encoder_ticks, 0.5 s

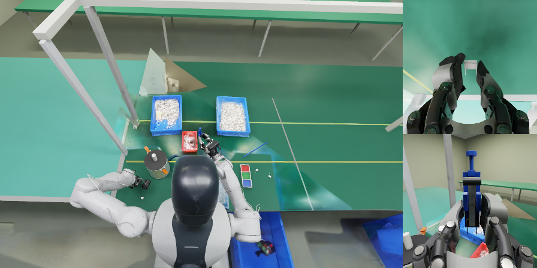R joints -69 -74 68 -110 -64 -12 2, 507 -32 447, 70 59 39, 65 -76 0, 24. L joints -14 -23 59 -95 83 -25 -9, 329 445 32, 17 2 -98, -94 31 -16, 15. Camera -108 -20 1408, 55 -1 -84, 2 -100 2
1267,1207,2818,800,1317,1915,2071,24,1885,1786,2719,962,2990,1759,1942,15

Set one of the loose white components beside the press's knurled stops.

1267,1207,2818,800,1317,1915,2071,0,1807,2099,2546,866,3177,1842,2162,0
